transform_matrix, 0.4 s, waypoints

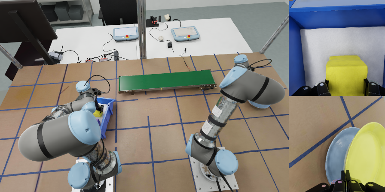R 508 -818 87, -33 -55 -77, -39 -66 64, 4. L 439 368 74, 1 0 -100, -25 -97 0, 52. Camera -106 39 1093, 54 -2 -84, -8 -100 -2
right matrix: 0.861 -0.390 -0.327 0.508 -0.509 -0.664 -0.547 -0.818 -0.004 0.638 -0.770 0.087; gripper: 0.004
left matrix: 0.968 -0.251 0.008 0.439 -0.251 -0.968 0.002 0.368 0.007 -0.004 -1.000 0.074; gripper: 0.052

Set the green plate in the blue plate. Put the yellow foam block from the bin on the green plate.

right matrix: 0.861 -0.391 -0.326 0.508 -0.509 -0.647 -0.568 -0.814 0.011 0.655 -0.756 0.057; gripper: 0.000
left matrix: 0.971 -0.239 0.003 0.439 -0.239 -0.971 -0.001 0.368 0.003 0.001 -1.000 0.164; gripper: 0.012
